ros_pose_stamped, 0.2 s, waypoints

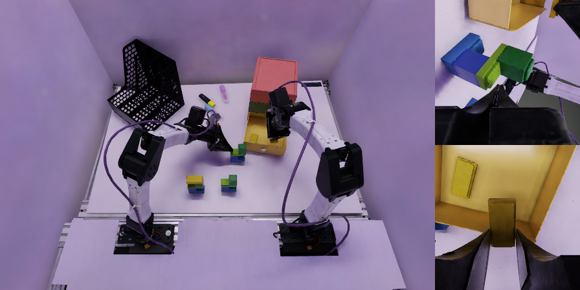R 363 -207 115, 43 2 -90, 6 -100 1, 30. L 322 -25 87, 1 -88 -47, 2 -47 88, 0. Camera -185 8 952, 52 2 -86, 0 -100 -2
right_pose: {position: {x: 0.3635, y: -0.2066, z: 0.1145}, orientation: {x: -0.975, y: -0.029, z: -0.219, w: 0.003}}
right_gripper: {position: 0.0300}
left_pose: {position: {x: 0.3219, y: -0.0250, z: 0.0874}, orientation: {x: 0.856, y: 0.013, z: -0.001, w: 0.517}}
left_gripper: {position: 0.0000}

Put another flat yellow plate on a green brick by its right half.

right_pose: {position: {x: 0.3602, y: -0.1800, z: 0.1367}, orientation: {x: -0.960, y: -0.154, z: -0.233, w: 0.036}}
right_gripper: {position: 0.0168}
